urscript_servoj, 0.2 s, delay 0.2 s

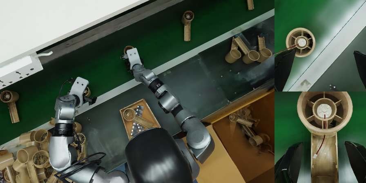R joints -73 -10 12 60 40 31 -21, 461 -120 18, 73 -10 -67, -14 -99 0, 56. L joints -89 59 -67 20 -53 57 -40, 367 148 90, 28 -36 -89, -76 -65 2, 80. Camera 123 24 819, 21 -11 -97, -44 -90 1
servoj([-1.2667, -0.1791, 0.2113, 1.0548, 0.6912, 0.5477, -0.3725]) # right
rq_move(82) # right
servoj([-1.5525, 1.0317, -1.1742, 0.3578, -0.9211, 0.9913, -0.7018]) # left
rq_move(6) # left

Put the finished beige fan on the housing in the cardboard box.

rq_move(80) # right
servoj([-1.5470, 0.9518, -1.0569, 0.5728, -0.9560, 1.0668, -0.5427]) # left
rq_move(2) # left
